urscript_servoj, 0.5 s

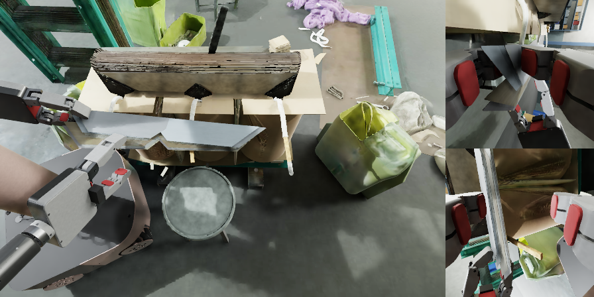R joints -122 90 -120 71 -44 16 -70, 336 -88 560, 56 66 -50, -37 -34 -87, 106. L joints -47 -99 143 -65 -34 -46 -32, 290 66 593, 84 -42 -35, 30 -18 94, 11. Camera 502 -482 1174, 16 42 -89, 90 -42 -3
servoj([-2.1266, 1.5677, -2.1012, 1.2440, -0.7737, 0.2812, -1.2253]) # right
rq_move(1) # right
servoj([-0.8277, -1.7268, 2.4897, -1.1275, -0.5876, -0.8028, -0.5664]) # left
rq_move(229) # left

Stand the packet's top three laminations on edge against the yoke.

servoj([-2.1748, 1.4988, -2.1255, 1.3553, -0.7919, 0.2425, -1.1677]) # right
rq_move(3) # right
servoj([-0.8262, -1.7304, 2.4860, -1.1270, -0.5889, -0.8066, -0.5632]) # left
rq_move(230) # left
